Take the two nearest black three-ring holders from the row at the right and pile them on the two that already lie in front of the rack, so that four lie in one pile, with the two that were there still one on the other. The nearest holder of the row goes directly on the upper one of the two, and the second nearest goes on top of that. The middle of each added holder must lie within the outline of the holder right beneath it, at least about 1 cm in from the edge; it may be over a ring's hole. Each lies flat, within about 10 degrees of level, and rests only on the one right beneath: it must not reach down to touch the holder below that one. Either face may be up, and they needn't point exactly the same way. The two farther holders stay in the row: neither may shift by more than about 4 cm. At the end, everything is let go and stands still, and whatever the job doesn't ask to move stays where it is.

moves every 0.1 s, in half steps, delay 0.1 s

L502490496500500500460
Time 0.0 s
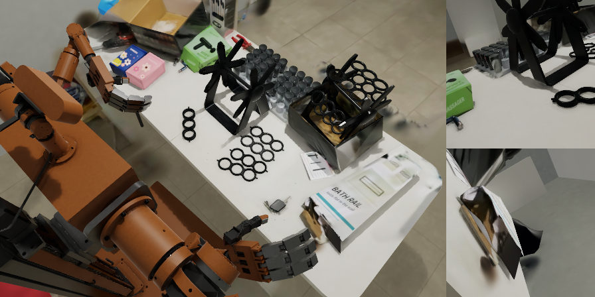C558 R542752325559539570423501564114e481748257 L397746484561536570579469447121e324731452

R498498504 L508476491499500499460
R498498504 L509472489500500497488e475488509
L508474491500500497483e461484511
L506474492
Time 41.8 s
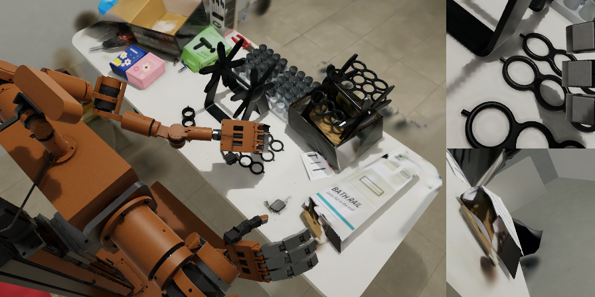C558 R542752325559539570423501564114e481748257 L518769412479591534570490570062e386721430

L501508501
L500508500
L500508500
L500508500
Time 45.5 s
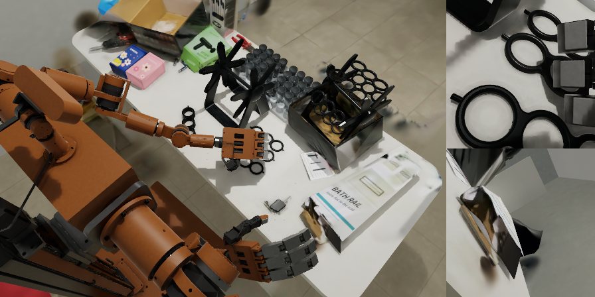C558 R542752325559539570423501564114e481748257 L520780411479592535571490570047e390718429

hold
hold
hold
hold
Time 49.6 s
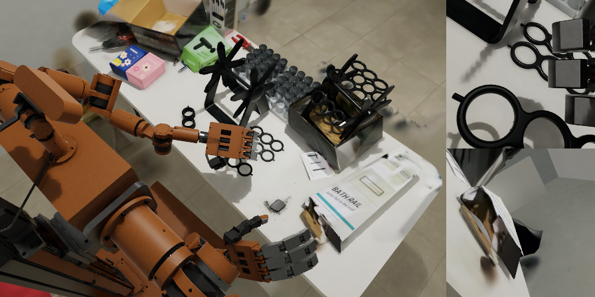C558 R542752325559539570423501564114e481748257 L507762402484592535578490562046e378724437

L488518543500518500500e470500532
L482516549499520499500e466500534
L473516551499520499500e460500536
L466516555501522499500e460496536
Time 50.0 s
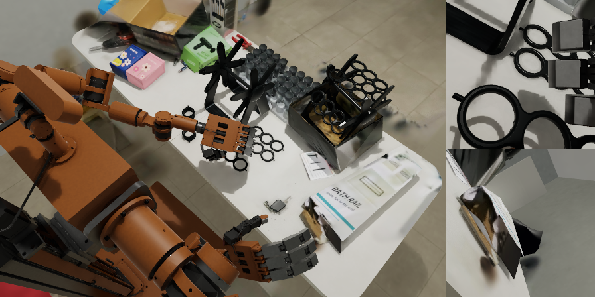C558 R542752325559539570423501564114e481748257 L504766411490592537586490550046e371724444

L459514559501522499500e458496537
L451510560500522500500e457494536
L444506558500524500500e456492534
L437504559501524499500e456490534
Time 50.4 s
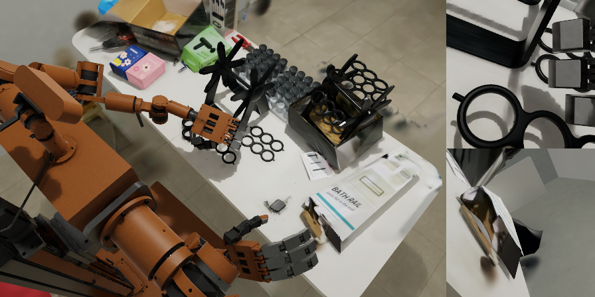C558 R542752325559539570423501564114e481748257 L494768423497592538593489534046e362723452

L430502557500524500500e454490533
L427500557501522501500e456488529
L425498554503522500500e457486527
L422496551501522501500e459486526
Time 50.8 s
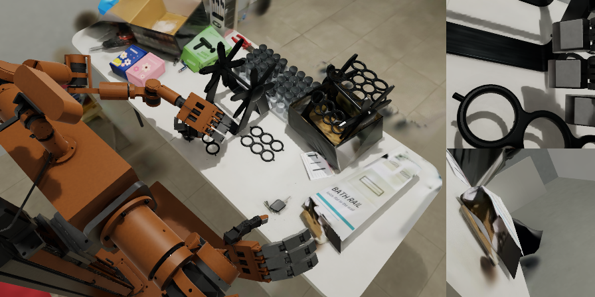C558 R542752325559539570423501564114e481748257 L480768435504592539598489517046e353720459

L421492547501520501500e462486523
L424492544503518500500e462486521
L427492538501516501500e468486518
L434492535501514501500e471486515
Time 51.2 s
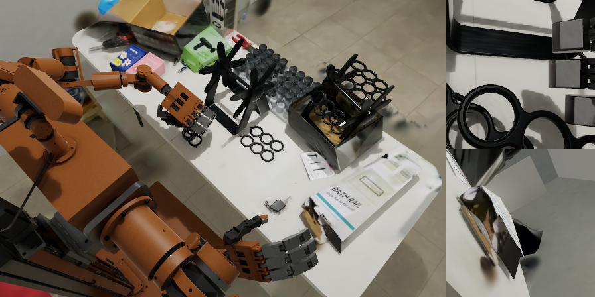C558 R542752325559539570423501564114e481748257 L463766445509592539599489503046e345717463

L445492528501512501500e478488512
L455492522501510501500e484492509
L467496517501508501500e490494507
L481498509e493496504
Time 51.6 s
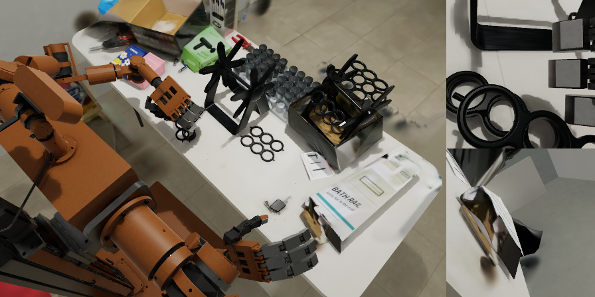C558 R542752325559539570423501564114e481748257 L452764450512591539599490494046e340715466

L491500502e497498503
L497500500
hold
hold
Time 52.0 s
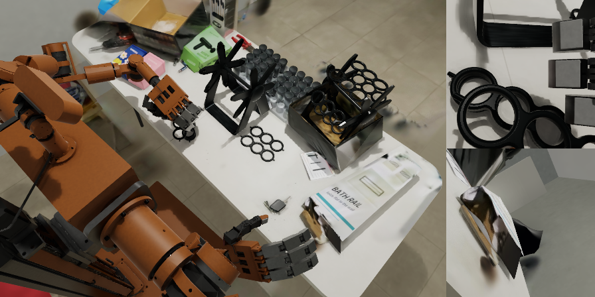C558 R542752325559539570423501564114e481748257 L450765451511591539599491493046e340715466

hold
L508504509
L516508518
L519508521
L518506517
L518506517
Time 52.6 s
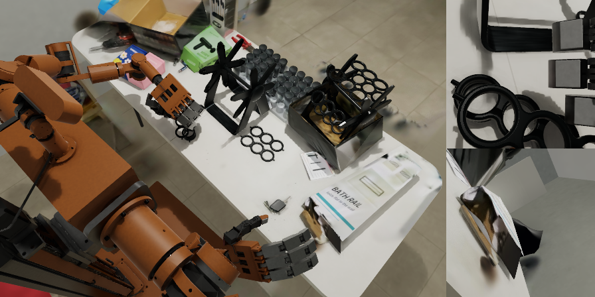C558 R542752325559539570423501564114e481748257 L453766455511591539599491493046e344714466

L516508518
L517508519
L511506512
L509508508500498497500
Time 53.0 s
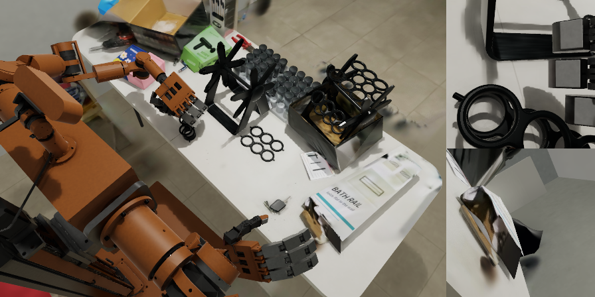C558 R542752325559539570423501564114e481748257 L456768459511591539599491494046e350713466

L512512513
L508518509
L503522500
L500516497
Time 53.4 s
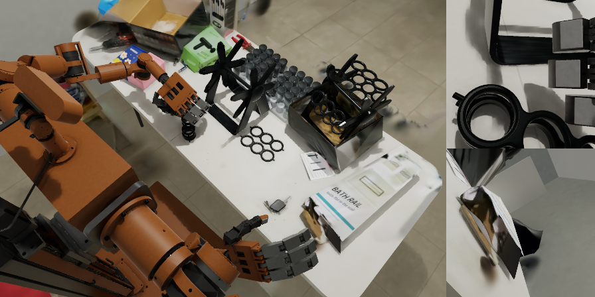C558 R542752325559539570423501564114e481748257 L458771461512591540599489495046e353714465

L499512499
L500512500
L500510500
L500508500
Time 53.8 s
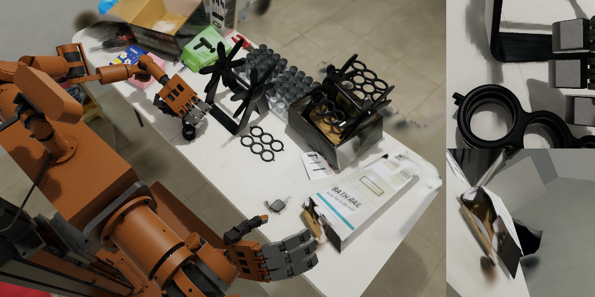C558 R542752325559539570423501564114e481748257 L459773461512591540599489494046e354714464

L500504500500500500518
L499502499501500501518
hold
hold
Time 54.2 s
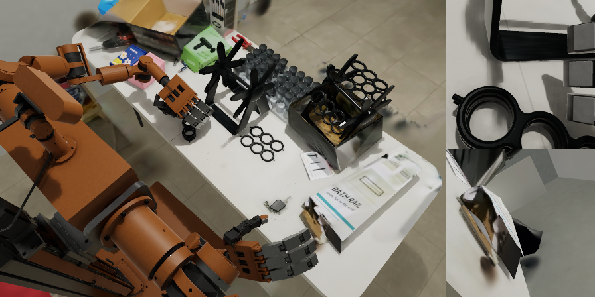C558 R542752325559539570423501564114e481748257 L459774461512591540599489494063e355714464

hold
hold
L500492500
L500484500
L500478500
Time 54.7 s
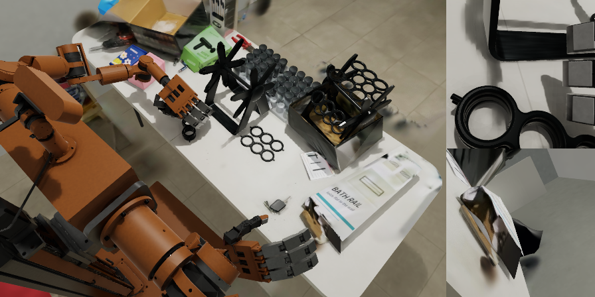C558 R542752325559539570423501564114e481748257 L459773461512591540599490494063e354714464

L501474501
L501472501
L500470500
L500480500
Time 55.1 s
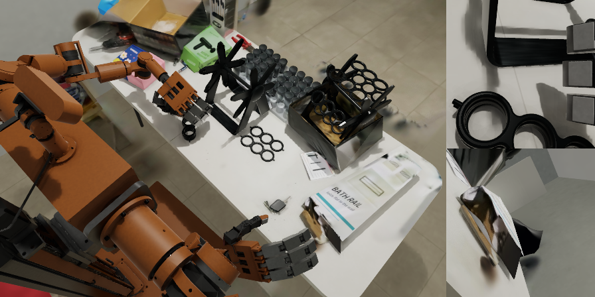C558 R542752325559539570423501564114e481748257 L459768460511591540599490494063e352713465

L501492501
hold
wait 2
L497496500e496500501
L486484499e478498506
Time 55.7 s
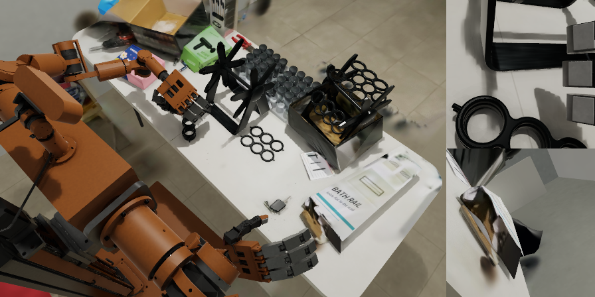C558 R542752325559539570423501564114e481748257 L459766460512591540599490494063e351712466

L473468497e457496512
L462454491500498497500e438494515
L454450482e427490514
L449450473e428486513
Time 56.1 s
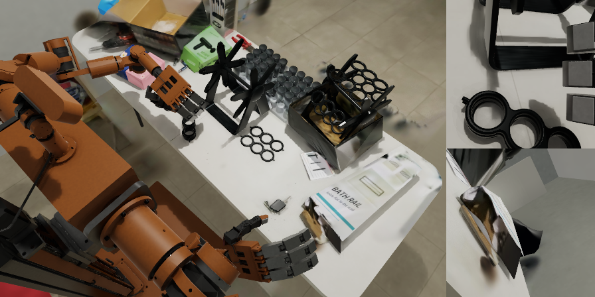C558 R542752325559539570423501564114e481748257 L452757459512591540599489494063e342711469

L451454469501502501500e437486511
L458464471e450486507
L474478480e469490504
L491494492e489496502
